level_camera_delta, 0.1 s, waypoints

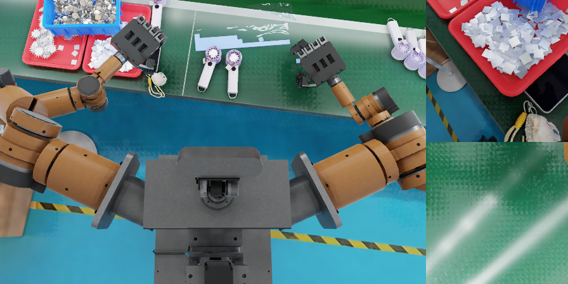R 376 1316 638, -2 98 21, -8 21 -97, 81, tips -96 -69 153, -125 -151 153, -101 -171 151, -37 -90 43, -19 -109 35. L -221 1243 649, -8 99 7, 8 -7 99, 63, tips -95 71 152, -112 136 153, -88 155 151, -37 90 42, -19 109 35. Camera 1358, 1 97 23, 100 -1 0

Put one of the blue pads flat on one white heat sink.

R500500508500503500499t500500500i500500500m500499500r500500500l500500500 L500500500500500500499t501501499i500500500m500500500r500500500l500500500
